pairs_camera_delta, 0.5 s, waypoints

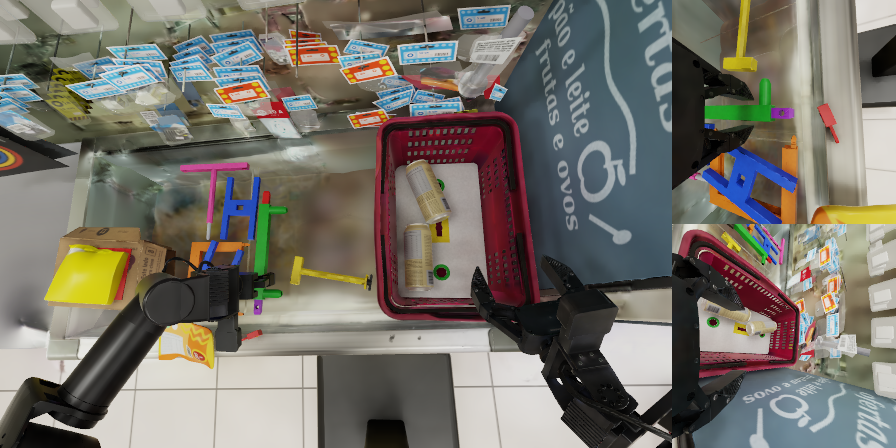R 293 61 589, -5 -64 77, 98 -19 -9, 103. L -200 140 894, 13 2 99, -99 0 13, 50. Camera 882, -13 -23 -96

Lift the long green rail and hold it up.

L: position x=+0 y=-1 z=+0 rotation rx=+0.2 ry=+0.2 rz=-0.1 grip=-50
